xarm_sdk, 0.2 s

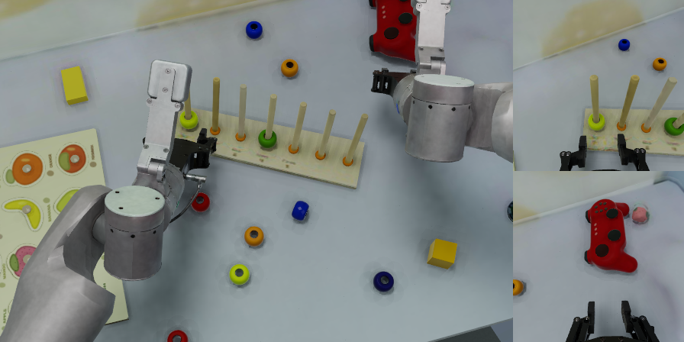R 542 -287 75, 63 -24 -74, -36 -93 0, 33. L 546 25 57, 71 -32 -63, -43 -90 -2, 39. Camera 131 44 842, 39 -12 -91, -28 -96 0
right.set_servo_cartesian([541.7, -287.1, 75.2, 179.7, -42.6, -20.8])
right.set_gripper_position(402)
left.set_servo_cartesian([546.0, 24.7, 56.6, -177.9, -51.0, -27.0])
left.set_gripper_position(479)

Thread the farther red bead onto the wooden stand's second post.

right.set_servo_cartesian([541.8, -287.0, 75.2, 179.7, -42.6, -20.8])
right.set_gripper_position(392)
left.set_servo_cartesian([514.4, 29.8, 65.5, -178.8, -53.4, -25.8])
left.set_gripper_position(511)
